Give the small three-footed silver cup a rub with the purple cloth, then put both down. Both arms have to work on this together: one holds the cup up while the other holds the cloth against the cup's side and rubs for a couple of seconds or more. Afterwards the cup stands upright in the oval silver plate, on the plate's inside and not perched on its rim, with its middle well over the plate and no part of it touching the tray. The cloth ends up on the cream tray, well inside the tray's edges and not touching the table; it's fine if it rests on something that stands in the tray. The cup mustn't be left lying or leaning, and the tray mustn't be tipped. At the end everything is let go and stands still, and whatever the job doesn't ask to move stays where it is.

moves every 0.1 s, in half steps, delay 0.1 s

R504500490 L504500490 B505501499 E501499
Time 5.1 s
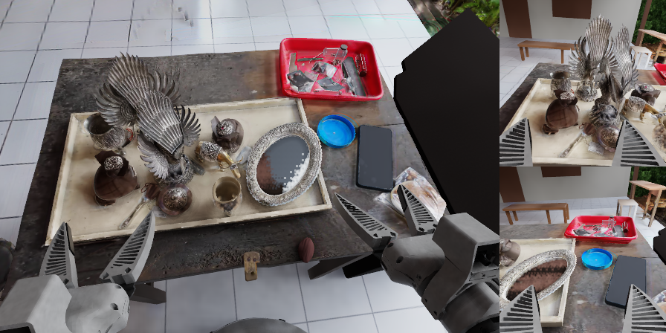C561 R559615303485546587599503516119e574589148 L448610288486543589599499516119e461590129 E500536

R507500483 L507500481 B509503498
R508504477 L510502475 B514505498
R510504477 L510504475 B517506498
R510504477 L510504475 B519507497
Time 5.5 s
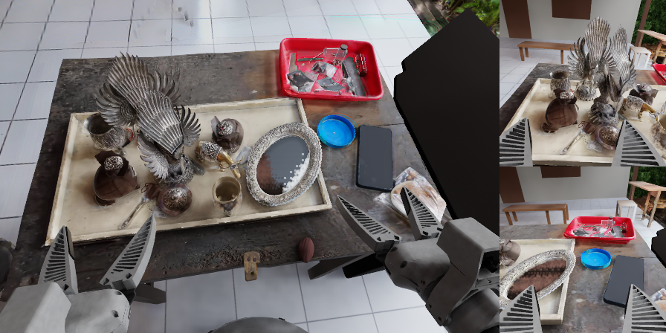C561 R560614302485546587599503516119e574591147 L449610286486543589599499515119e461591128 E500536

R510504477 L510504473 B520507497
R508506477500498500500 L510504473500498500500 B520507497
R508506477 L510504475 B520507497
R508504477 L510504475 B520508497
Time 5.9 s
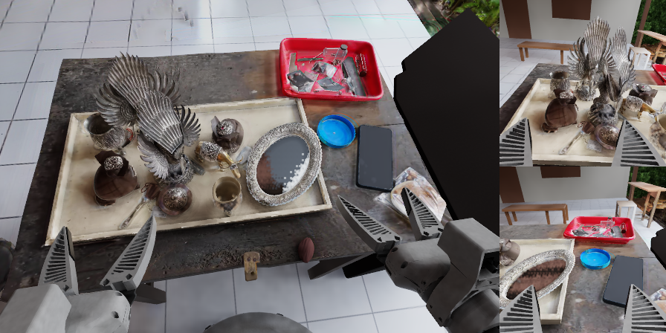C561 R561614302485546588599502516119e573592147 L449610286487542590599499516119e461593129 E500536

R507504477 L508504475 B520508497
R507506477498498502500 L508504475 B521508497
R508506475 L508504473 B521508497
R507504477 L508504473498498500500 B521508498
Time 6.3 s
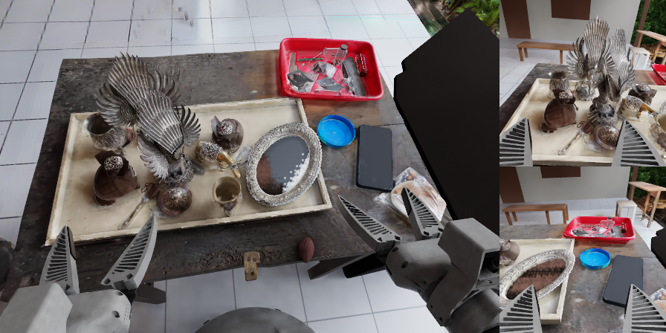C561 R561614302485546588599503516119e572594148 L449610286487542590599498515119e460595130 E500536

R505504477 L508504475 B521508498
R505504477 L510502475 B520507497
R507504477 L508502475 B520507497
R507504477500498500500 L508504475 B520507497
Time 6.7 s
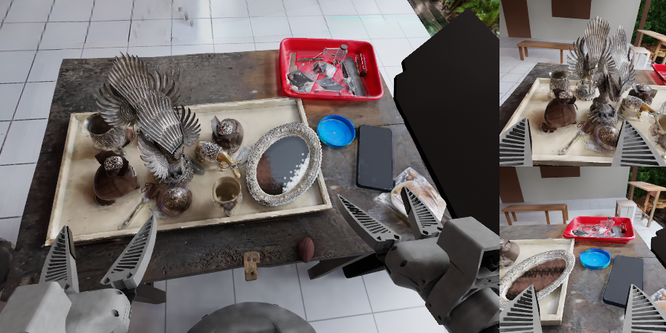C561 R561614302485546588599503515119e571595149 L449610286487543589599498515119e459596131 E500536

R508504475 L508504475500498502500 B520508497
R507504475 L508504473 B520508497
R505504476 L508502473 B520508497
R505506476498498502500 L507502475 B520508497
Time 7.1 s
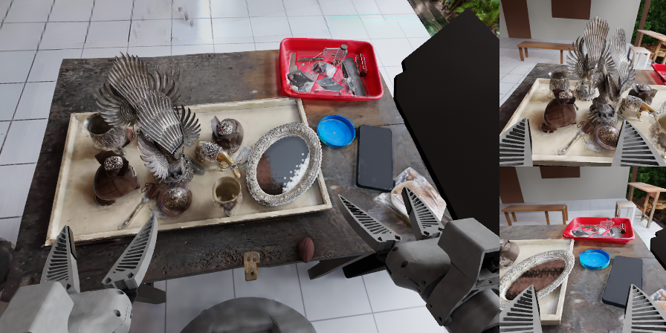C561 R561614302485546588599502515119e570596149 L449610286487543589599499515119e458597131 E500536

R507504477 L507504475 B520508497
R507504477 L507504475 B521507497
R505504476 L507504475500498500500 B521507497
R507504477 L507502475 B521507498
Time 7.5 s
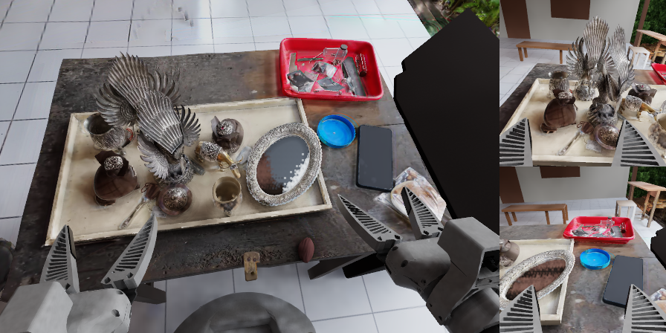C561 R561614302485546588599503515119e569597150 L449610286487543589599499515119e456598132 E500536

R507504477498498500500 L507502475 B520508498
R507504477 L505502474 B520508497
R507504477 L507502475498498500500 B520508497
R505504474 L507500475 B520508497
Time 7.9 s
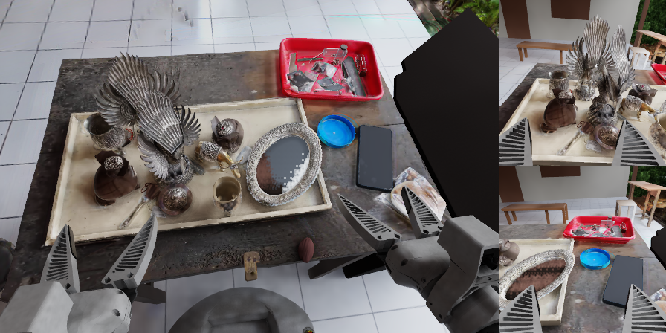C561 R561614302485546587599503515119e568598151 L449610286487543589599499515119e455599132 E500536

R505504474500498500500 L507502475 B520508497
R507504477 L505504472 B520508497
R507502479 L507502473500498502500 B520507497
R505500478 L507502475 B521507497
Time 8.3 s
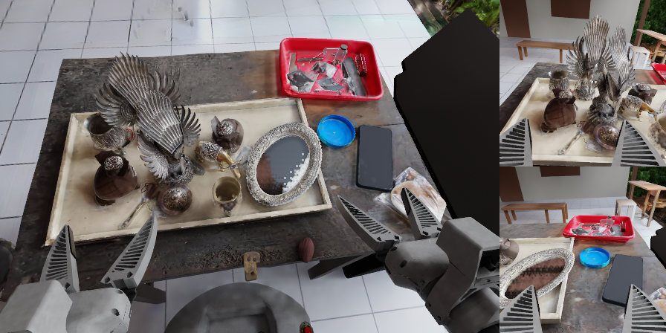C561 R561615302486547587599502515119e567599151 L449610286487543589599499515119e454599133 E500536

R505500476500498502500 L507502477 B521507497
R507502477 L505500474 B521508497
R507502477 L507498475 B520508498
R504502478 L507500477500498500500 B520508498
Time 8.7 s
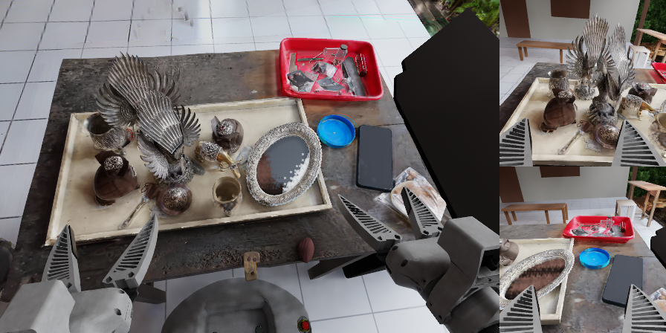C561 R561615302485546587599503515119e566599151 L450610286487543589599499515119e453599133 E500536

R504502478 L505500476 B520508497
R504502484 L502500484 B516506498
R501502492 L499498494 B511504499
R498502498 B507503499
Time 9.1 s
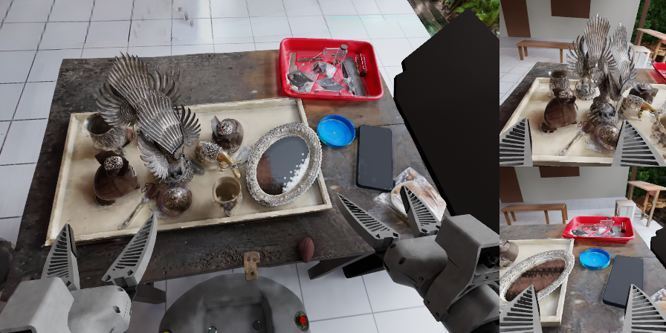C561 R560615303486546587599503515119e564599152 L449610287487543589599499515119e452599134 E500536

hold
hold
hold
hold
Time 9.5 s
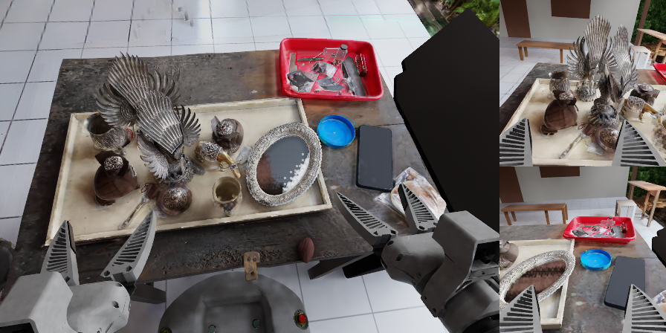C561 R560615304485546587599503515119e564599153 L448610288487543589599499515119e451599135 E500536

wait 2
R498502500500498498500e506500499
R491500505504500496500e507500493
R482498514509502493500e505500487
R474496519511504489500e506500483
R466492518515504488500e506500479
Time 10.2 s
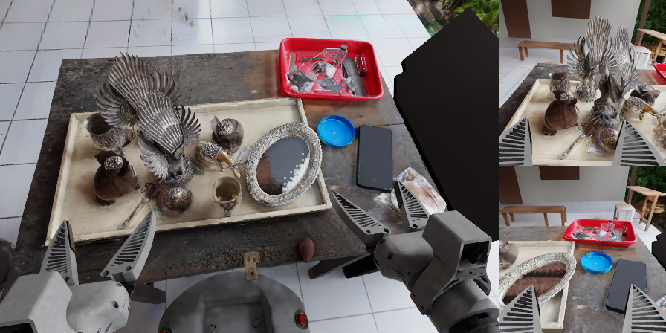C561 R557615306488544589599499514119e565599151 L448610288487543589599499515119e451599135 E500536

R458490514519506488500e509500471
R457492506519510490500e512500467
R452496493519512494500e514498465
R452500479520512498500e516498461
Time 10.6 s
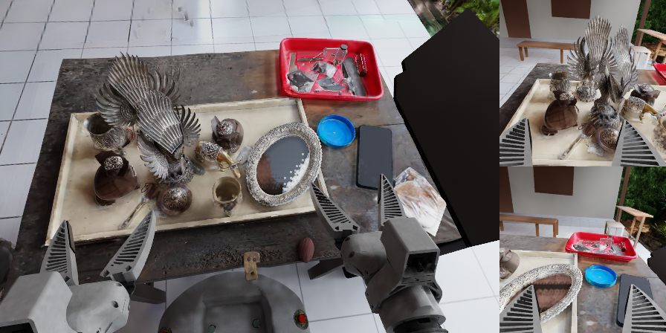C561 R548613308496532595599490508119e567599146 L448610288487543589599499515119e451599135 E500536

R454506461518514500500e518496460
R462516446514516503500e518494460
R471522435511516507500e520494462
R482528426509516509500e520492462
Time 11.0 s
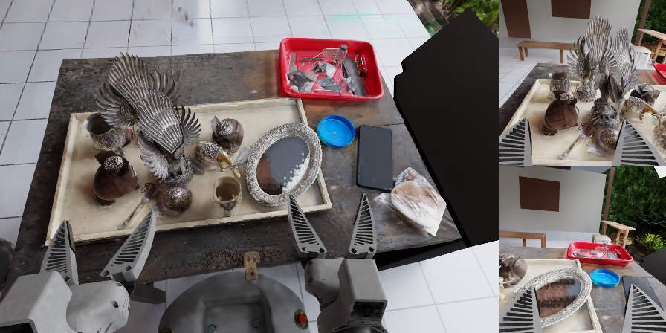C561 R539615299506521598600491496119e570598138 L448610288487543589599499515119e451599135 E500536

R488534422505516509500e518492466
R496536425501516508500e517492472
R501532434501514508500e514494477
R504526448501510506500e512494481
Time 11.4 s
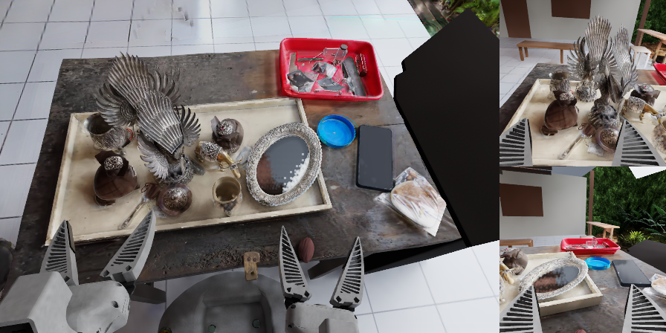C561 R536621284516519597599498484119e573597132 L448610288487543589599499515119e451599135 E500536

R502518466500506504500e507496489
R501508486e505498494
R500500496
hold
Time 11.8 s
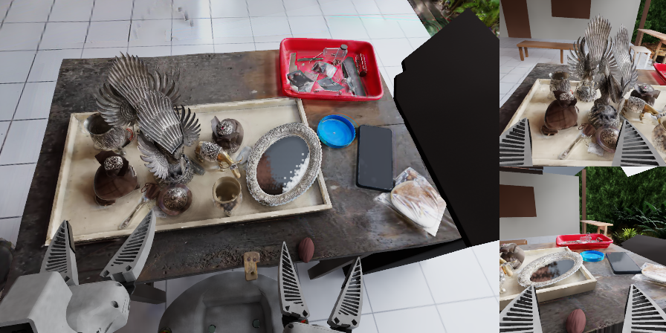C561 R537624278519520596598500480119e574596130 L448610288487543589599499515119e451599135 E500536

hold
hold
R498502498500500500460 L520504502500504500475
R496508500500500500460 L540508506500508500475
R494514499500500500460e466496480 L561514513498514502491
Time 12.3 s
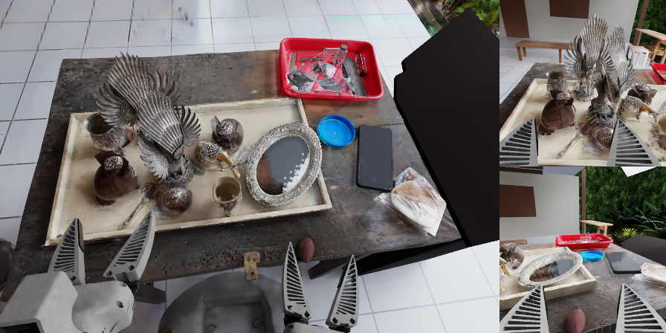C561 R537625278519520596598500480087e573596129 L451610288488543589599499513097e451599135 E500536

R494514501502500500477e454494475 L579516516498518502500
R492520497500500502488 L590518520498522502500
R494512497e500502504 L555510514500514502500e488500517
R498508502 L561508516500514502500
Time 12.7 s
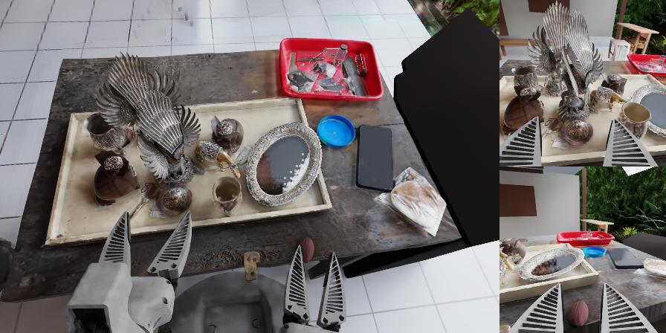C561 R536628278519520596598500481052e569595127 L466614291499545589600500501092e450599138 E500536

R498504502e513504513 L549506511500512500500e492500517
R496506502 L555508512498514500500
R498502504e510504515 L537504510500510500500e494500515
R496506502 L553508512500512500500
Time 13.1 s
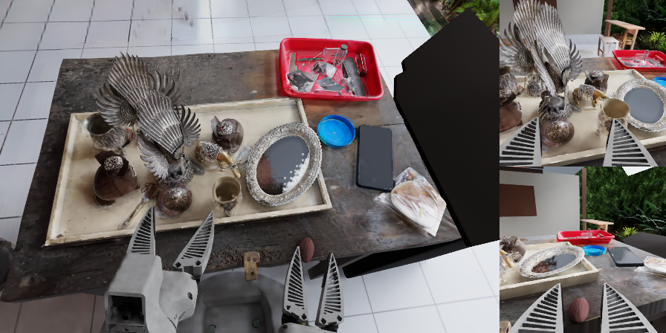C561 R535630278519520596598500481052e570596128 L475616293505546589600501494092e449599141 E500536

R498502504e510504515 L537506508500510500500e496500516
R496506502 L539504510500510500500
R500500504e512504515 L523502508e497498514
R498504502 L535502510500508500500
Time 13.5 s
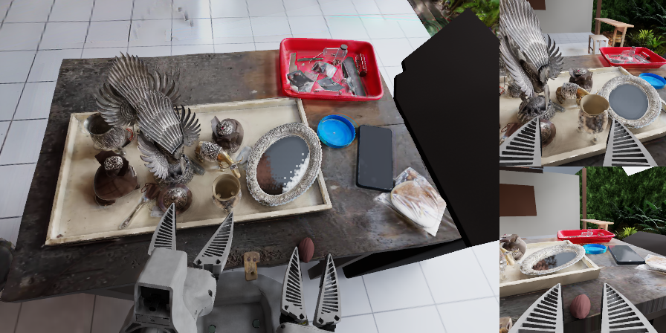C561 R535632278519520596598500481052e572597131 L484618294511547588599501487092e449599144 E500536

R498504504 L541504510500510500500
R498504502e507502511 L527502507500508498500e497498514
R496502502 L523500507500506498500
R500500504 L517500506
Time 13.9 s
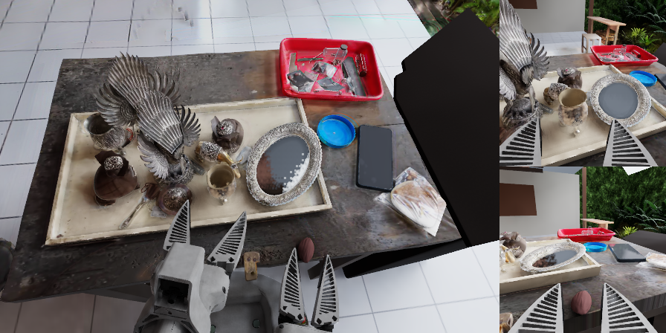C561 R534633278519520596598500481052e573597133 L490619295515547587598501482092e448599147 E500536

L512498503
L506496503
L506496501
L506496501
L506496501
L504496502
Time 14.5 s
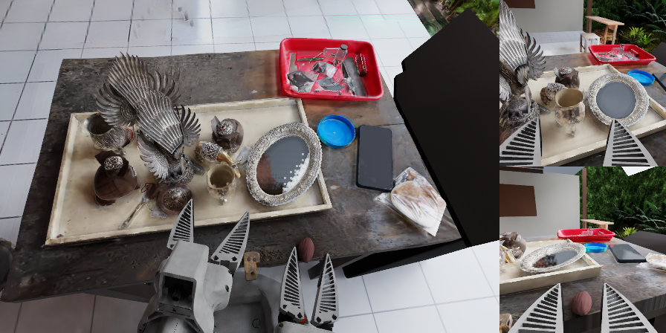C561 R534633278519520596598500481052e574597133 L491619296516547587598501481092e448599147 E500536

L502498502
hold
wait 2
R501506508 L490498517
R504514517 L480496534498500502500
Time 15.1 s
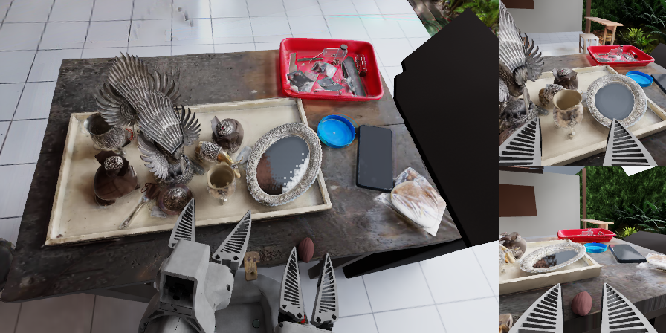C561 R534633279519520596598500481052e573597133 L492619297517547587598501481092e448598149 E500536

R504516523e464500494 L484504553
R506516523e455500489 L493514562
R499522508 L504518559
R501518508 L508518553
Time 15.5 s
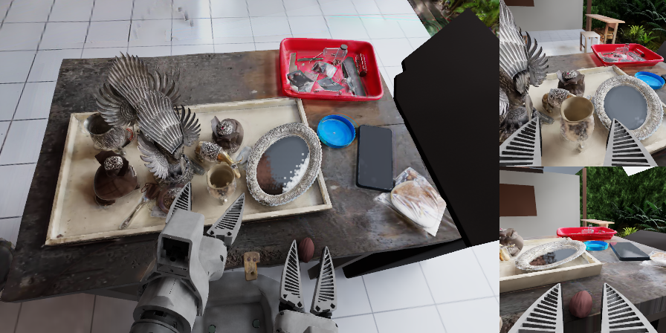C561 R535637282519520596598501481052e568597134 L489622307516548586598502481092e447597157 E500536

R503512510e482500502 L510516543
R501508508e484500502 L508514537
R500508502 L505510527
R500508502 L504506521
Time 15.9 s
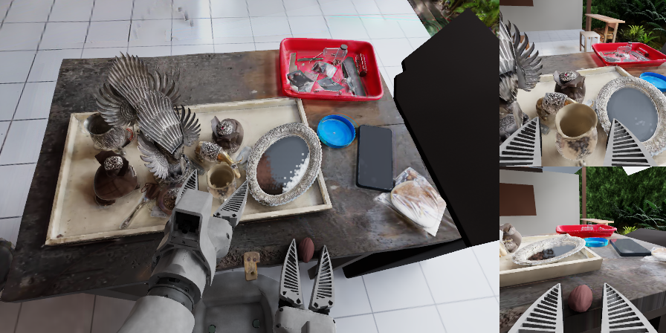C561 R536640284519520596598501480052e566597134 L491625315516548586598502480092e448595163 E500536

R498508502 L501502512
R498506500 L500498504
R498506498
R498506498
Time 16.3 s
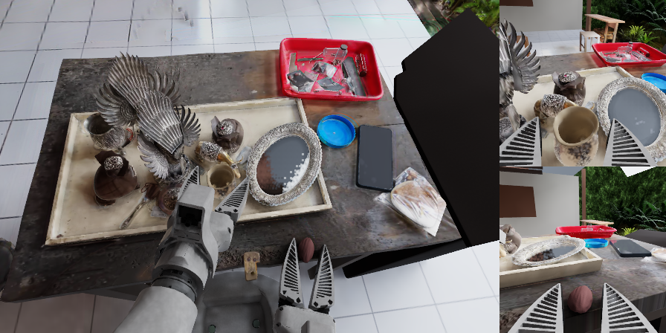C561 R536640284519519596598501480052e566597134 L491626317516548586598501481092e448595165 E500536

R498506498
R498506498
R498506498
R498506498
R498506498
R498506498
R498506498498500498472 L500502500500500500460
R498506498498500498472 L500502500500500500460
R496508500498498498488 L500502500500500500463
R496506500 L500502500500500500482
